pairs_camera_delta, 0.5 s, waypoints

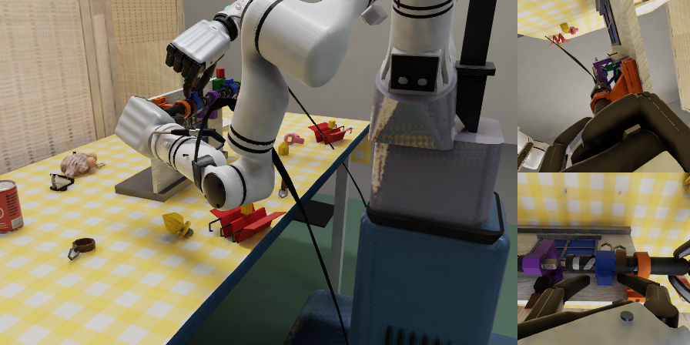R -134 -160 907, -26 86 44, -36 34 -87, 31, tips -7 73 133, -6 126 140, -14 89 85, -32 88 81, -51 93 79. L -166 -109 838, 35 -32 88, -89 -40 20, 22, tips 13 73 133, 16 119 139, 20 86 84, 37 87 77, 55 94 72. Camera 391, 0 -93 -35

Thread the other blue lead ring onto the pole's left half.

R: position x=-1 y=-2 z=+1 rotation rx=+0.1 ry=+0.5 rz=+0.1 grip=+9 middle middle_x=+0 middle_y=+0 middle_z=+0 little little_x=+0 little_y=+0 little_z=+0 | L: position x=+5 y=-1 z=+2 rotation rx=+0.1 ry=+0.8 rz=+0.3 grip=-22 thumb thumb_x=+0 thumb_y=+0 thumb_z=+0 index index_x=+0 index_y=+0 index_z=+0 little little_x=+0 little_y=+0 little_z=+0
